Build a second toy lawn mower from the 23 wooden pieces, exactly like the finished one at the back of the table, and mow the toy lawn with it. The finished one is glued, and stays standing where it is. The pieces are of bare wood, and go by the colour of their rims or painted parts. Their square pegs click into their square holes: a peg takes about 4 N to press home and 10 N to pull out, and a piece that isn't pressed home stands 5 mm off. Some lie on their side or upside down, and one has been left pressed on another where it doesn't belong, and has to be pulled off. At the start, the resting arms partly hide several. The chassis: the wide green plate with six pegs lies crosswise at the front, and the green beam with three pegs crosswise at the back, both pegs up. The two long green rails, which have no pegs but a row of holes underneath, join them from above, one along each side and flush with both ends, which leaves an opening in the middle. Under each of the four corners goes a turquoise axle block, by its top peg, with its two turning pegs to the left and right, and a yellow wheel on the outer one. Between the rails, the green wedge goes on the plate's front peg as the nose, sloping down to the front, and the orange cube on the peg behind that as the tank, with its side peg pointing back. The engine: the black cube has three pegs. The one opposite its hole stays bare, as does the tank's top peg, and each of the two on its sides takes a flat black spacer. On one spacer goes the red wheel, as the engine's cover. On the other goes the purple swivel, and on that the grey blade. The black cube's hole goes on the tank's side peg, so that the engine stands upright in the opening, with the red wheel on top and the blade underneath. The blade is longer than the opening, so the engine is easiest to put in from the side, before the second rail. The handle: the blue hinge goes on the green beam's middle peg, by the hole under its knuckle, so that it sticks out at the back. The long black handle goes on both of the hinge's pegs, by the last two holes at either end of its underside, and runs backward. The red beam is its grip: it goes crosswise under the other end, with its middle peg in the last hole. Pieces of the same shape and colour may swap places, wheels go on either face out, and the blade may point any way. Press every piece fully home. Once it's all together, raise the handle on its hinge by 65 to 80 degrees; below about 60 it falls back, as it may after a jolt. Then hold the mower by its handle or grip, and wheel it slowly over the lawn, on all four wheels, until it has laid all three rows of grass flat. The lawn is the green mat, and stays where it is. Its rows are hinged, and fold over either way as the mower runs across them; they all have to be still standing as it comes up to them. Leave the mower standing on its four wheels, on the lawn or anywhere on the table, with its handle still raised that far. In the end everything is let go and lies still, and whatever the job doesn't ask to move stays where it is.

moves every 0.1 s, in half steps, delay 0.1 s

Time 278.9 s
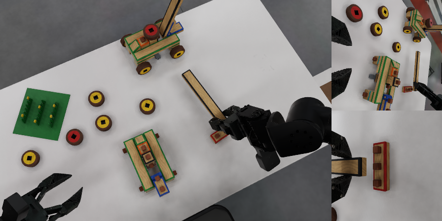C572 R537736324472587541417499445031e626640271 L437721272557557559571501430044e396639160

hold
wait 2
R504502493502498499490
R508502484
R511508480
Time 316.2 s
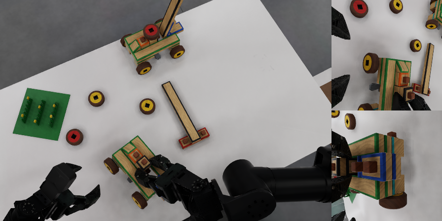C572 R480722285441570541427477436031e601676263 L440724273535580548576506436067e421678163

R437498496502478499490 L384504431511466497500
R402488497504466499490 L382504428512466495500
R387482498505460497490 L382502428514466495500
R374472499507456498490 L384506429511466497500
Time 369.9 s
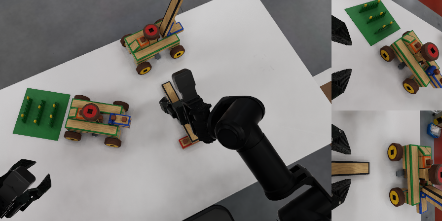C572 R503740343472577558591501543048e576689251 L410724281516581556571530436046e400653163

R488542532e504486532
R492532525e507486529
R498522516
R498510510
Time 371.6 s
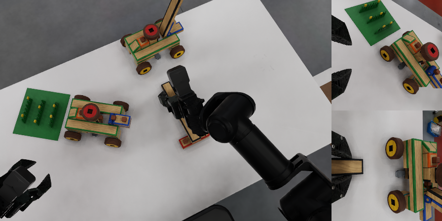C572 R501746347472578557590500544031e577686258 L411723282516579559573530439048e402654162

R465402485503472503490 L593504509524482471507
R440394470507456506490 L605502510532476465500
R418400450506448508490 L619506510535472459500
R412408440507446506490 L628510508536472456500
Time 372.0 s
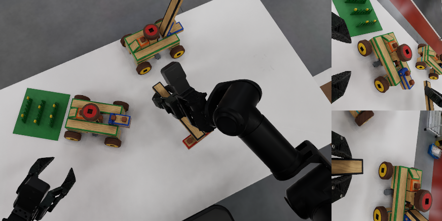C572 R491729340456576548575502567031e580681265 L431722286520559578588524459054e409663154

R403414434507444506490 L625510505534474457500
R402420431507442506490 L614510505533474461500
R402436431507440506490e499436570 L598512505527478468500
R405446434509438504490 L588514502520482470500
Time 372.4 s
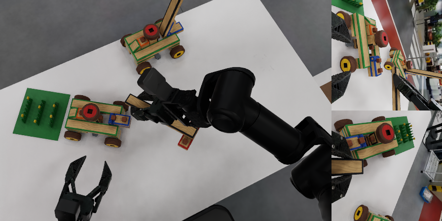C572 R470715324436572526541504591031e581673275 L454722289518532593598506480054e425676147

R440498460508454502490 L547510502510490484500
R466540481506468501490 L519510499
R494544492502484499490
R498512500
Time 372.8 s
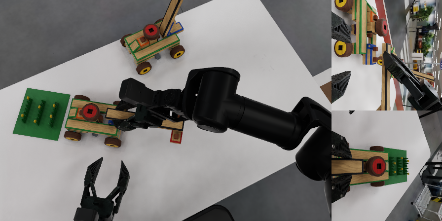C572 R462719317431571511517501599031e581666282 L460724289516526595599500484054e433681146

R497492505
R495490503
R496492501
R496492501
R498494501
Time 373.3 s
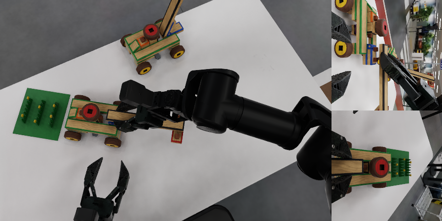C572 R462719318430571511517500599031e581666282 L460724289515526595599500484054e433681146

R498496501
hold
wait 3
R500508502500502500490
R500514502
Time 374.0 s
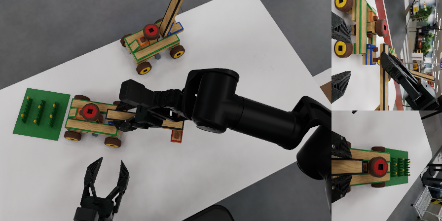C572 R462718318430570512517500599031e581666282 L460724289515526595599500484054e433681146

R500520500
R501522496
R501516496
R501508496
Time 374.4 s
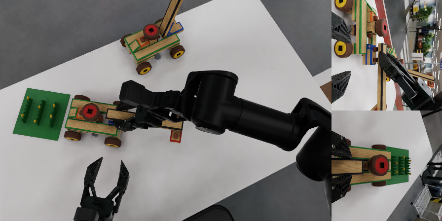C572 R462721319430570512517500598031e581667281 L460724289515526595599500484054e433681146

R500504498
R501504496
R501504496
R500504498
R500504498
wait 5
R500500498501502502490
R500502498
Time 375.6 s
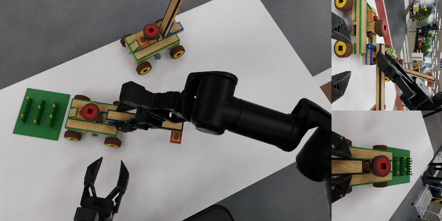C572 R462721318430570513518500598031e581667281 L460724289515526595599500484054e433681146

R502504499
R501504502
R501504502
R500506500
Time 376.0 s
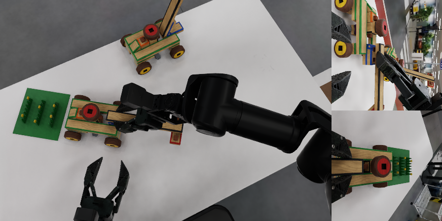C572 R462722318430570513518500598031e582667280 L460724289515526595599500484054e433681146

R500506500
R500508500
R500508498
R500506498
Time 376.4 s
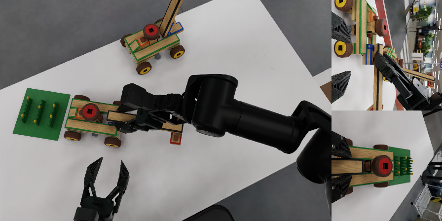C572 R462723318430570513518500598031e582668280 L460724289515526595599500484054e433681146

hold
hold
hold
hold
hold
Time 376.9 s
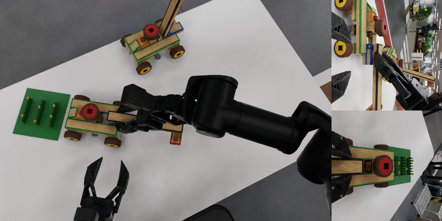C572 R462723318429570513518500598031e582668280 L460724289515526595599500484054e433681146

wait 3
R502502499
R505506497
R505508497
R505510495
R505512495
R505516495
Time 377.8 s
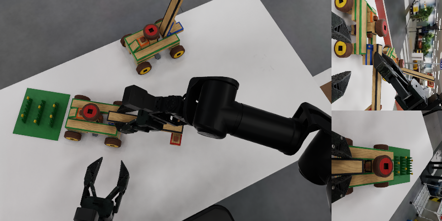C572 R462724318429569514518499598031e583668280 L460724289515526595599500484054e433681146

R505518495
R505520495
R508522494
R510524494
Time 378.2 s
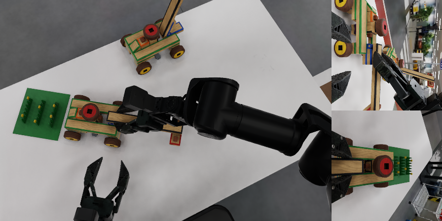C572 R462724318428568514518499598031e583669279 L460724289515526595599500484054e433681146

R512524493
R512526493
R514528493
R512528493
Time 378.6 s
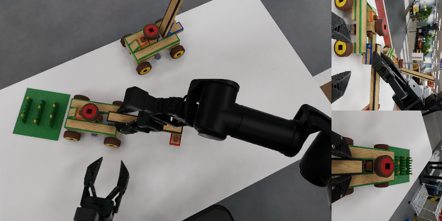C572 R462725318428568514518499598031e583669279 L460724289515526595599500484054e433681146

R512530493
R512532493
R514530493497500495490
R514530493497500495490
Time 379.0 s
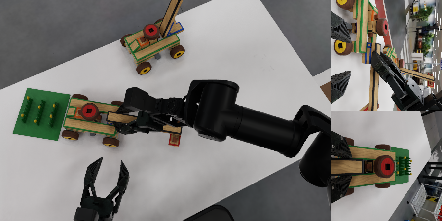C572 R461725318427567514518499598031e583669279 L460724289515526595599500484054e433681146

R516530494498500493490
R517530492496500493490
R500500500500500500490
hold
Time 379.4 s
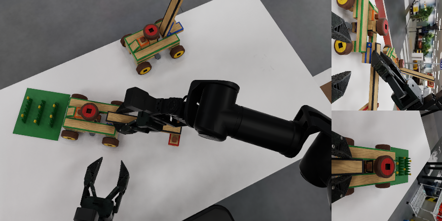C572 R461725318427567514518499598031e583669279 L460724289515526595599500484054e433681146

R502504499
R502504499
R502506499
R502504499
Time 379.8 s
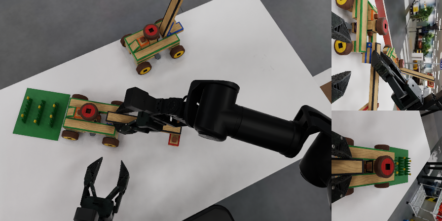C572 R461725318427567514518499598031e583669278 L460724289515526595599500484054e433681146

R502504499498500500515
R502504499500500500515
R502504499500500500514
R500496502500500500507
R505486503
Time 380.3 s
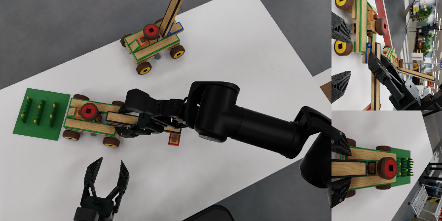C572 R462727317427567513518499598045e584669278 L460724289515526595599500484054e433681146

R512478501
R527468499
R540460496
R529474499
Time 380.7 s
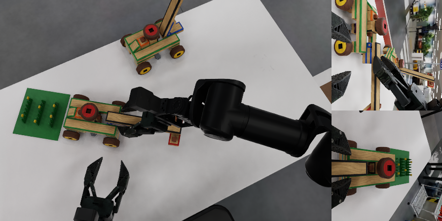C572 R466721317427567513517500598045e587668279 L460724289515526595599500484054e433681146

R512490501
hold
hold
hold
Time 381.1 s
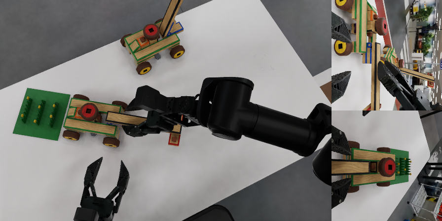C572 R468720317427567514518499598045e591666278 L460724289515526595599500484054e433682146

hold
R527482515501498504500 L507500506506504518477
R554464530500498506500 L514500510511506536477
R591462556503498511500 L523502514515508547482
R606464562502496515500 L525502515517508554492
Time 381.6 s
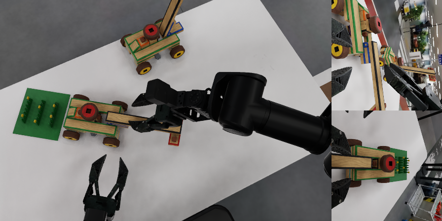C572 R476713321423562511515500599045e600663277 L461723291513523597595524482034e433682149

R628488572503496513500 L529500516519510563500
R633498578503496513500 L531502516520512567500
R633522576503498513500 L530504518520512567500
R626534572503498513500 L530504520520510567500
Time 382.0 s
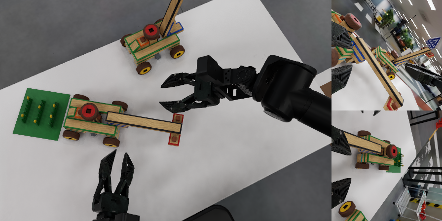C572 R500711335415552509510500600045e614656273 L466723294511513599571569483032e432684154

R605548556499498510500 L530504518520510567500
R586548549500500506500e491528485 L530504518520510567500
R545530526e490524491 L527504517518510565500
R512512509 L527502517518510560500
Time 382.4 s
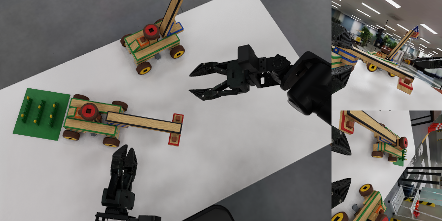C572 R517719344413548508509500600045e616657270 L471723298514504599528596492032e432686161

L523504514516508552500
L521504514514506543500
L513504507507504522500
L503502503500502506500
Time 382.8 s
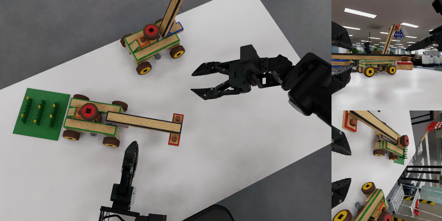C572 R516719344412547508509500600045e616658270 L475723301518499598499600501032e433687165

hold
hold
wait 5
L501500521
L502500540500498498500
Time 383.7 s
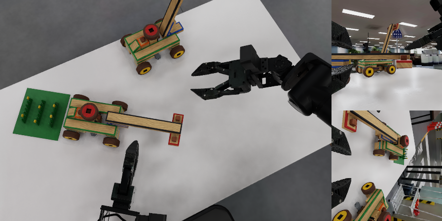C572 R516719344412547508509500600045e616658270 L475724302518500598498600500032e433687168

L504496555
L510498556
L507498543
L505500528
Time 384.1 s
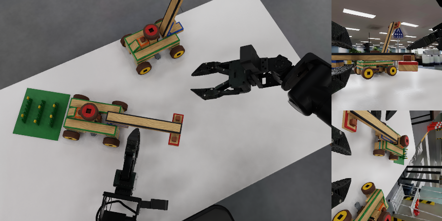C572 R516719344412547508509500600045e616658270 L476723312517499599499600501032e436689174

L503502513
L504502509
L503502505500500500468
L501500502500500500468
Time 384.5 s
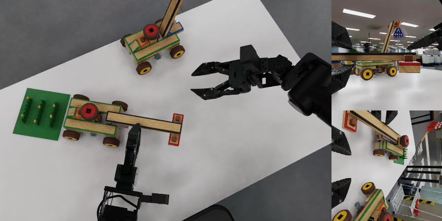C572 R516719344412547508509500600045e616658270 L476723314517500599499600501023e437689176

L502500500500500500477
L502500500500500500485
L502500500500500500485
L502500500500500498485
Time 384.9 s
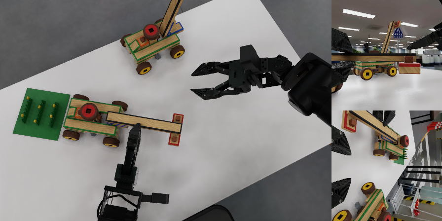C572 R516719344412547508509500600045e616658270 L476723314517499599499600501016e437689176

hold
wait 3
L500494500498500491490
L498488500498500485490
L494480499494500474490
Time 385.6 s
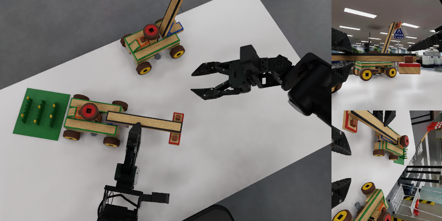C572 R516719344412547508509500600045e616658270 L477722314517499599505600500016e436689176

L490474499494500466490
L485472500493500463490
L484472500493500463490
L481474501493500463490
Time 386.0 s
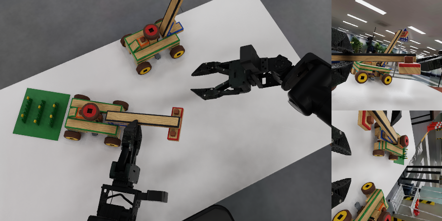C572 R516719344412547508509500600045e616658270 L475716315517499599531595495016e435689174

L479474501493500463490
L477476500493500463490
L475478502493500463490
L475480502492500465490
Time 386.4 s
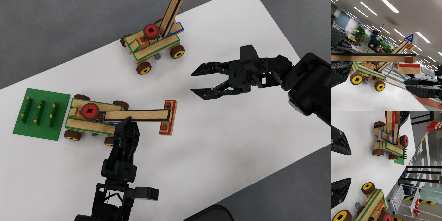C572 R516719344412547508509500600045e616658270 L471711315517499598556582490016e434688172

L473480501492500465490
L470482503495500464490
L468484502495500464490
L468486504492498465490
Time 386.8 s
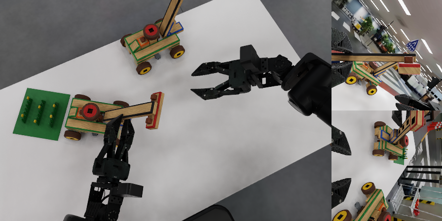C572 R516719344412547508509500600045e616658270 L467708316518499598576563486016e434688171

L468488504492498465490
L468490504493500463490
L468490504493500463490
L472494505495498472490
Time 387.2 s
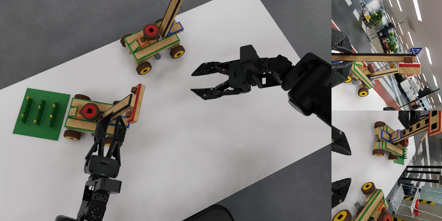C572 R516719344412547508509500600045e616658270 L461705317518500598590540483016e434688170

L479496503497498479490
L487498501499500489490
L494500500
hold
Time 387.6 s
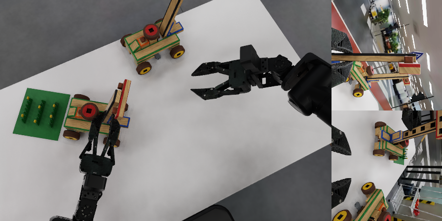C572 R516719344412547508509500600045e616658270 L459705317518500598594531483016e435688170

hold
hold
L492502500
L485502502
L476502504
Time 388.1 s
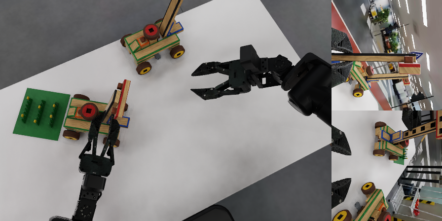C572 R516719344412547508509500600045e616658270 L458705317518500598594531483016e434688170

L467502506
L466502506
L466502506
L466502506
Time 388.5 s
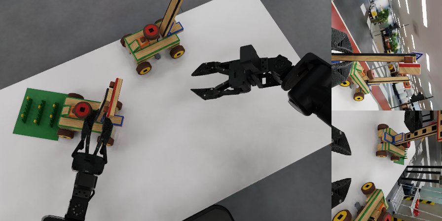C572 R516719344412547508509500600045e616658270 L452705318518500598594530483016e433688171

L466502506
L466502506
L466502506
L462502505
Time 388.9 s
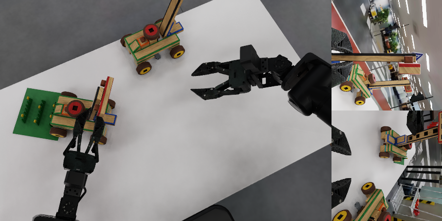C572 R516719344412547508509500600045e616658270 L446705320518500598594530483016e431687172

L464502505
L464502505
L464502505
L464502505
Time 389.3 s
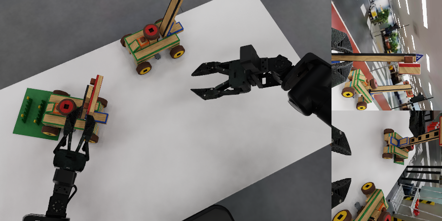C572 R516719344412547508509500600045e616658270 L440705321518500598594531483016e430686174

L466502506
L466502506
L466502506
L464504505
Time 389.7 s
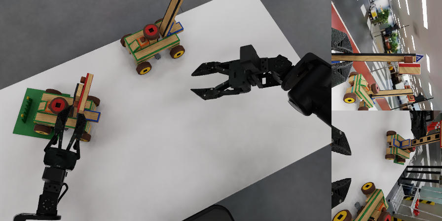C572 R516719344412547508509500600045e616658270 L434705322518500598594531483016e428685176

L466504506
L466502506
L466502506
L466504506
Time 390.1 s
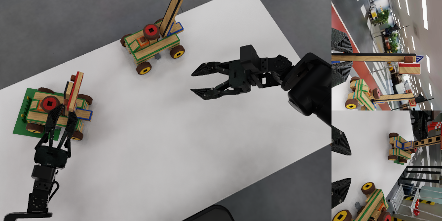C572 R516719344412547508509500600045e616658270 L428705323518499598594531483016e427684178

L464504505
L466502506
L466502506
L468500504
